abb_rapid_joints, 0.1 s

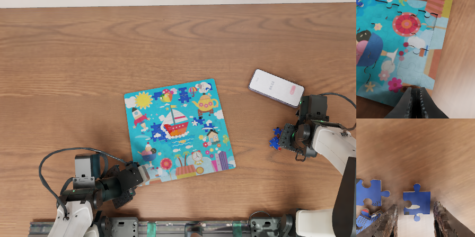R joints -8 91 36 -25 6 13, 250 -305 15, 16 -13 -98, -39 -92 6, 36. L joints 2 55 4 -21 39 61, 138 157 20, 28 -60 -75, -90 -43 1, 0. Camera 27 30 890, 33 1 -95, 0 -100 -2
T_ROB_R: MoveAbsJ [-7.7,90.7,35.6,-24.8,5.6,13.5], vmax, fine, tool0;
T_ROB_R: g_MoveTo 35.5;
T_ROB_L: MoveAbsJ [2.4,54.7,4.2,-21.5,38.5,60.9], vmax, fine, tool0;
T_ROB_L: g_MoveTo 0.0;

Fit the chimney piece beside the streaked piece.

T_ROB_R: MoveAbsJ [-7.7,90.7,35.6,-24.7,5.5,13.5], vmax, fine, tool0;
T_ROB_R: g_MoveTo 21.7;
T_ROB_L: MoveAbsJ [2.2,55.3,3.6,-23.0,35.6,61.0], vmax, fine, tool0;
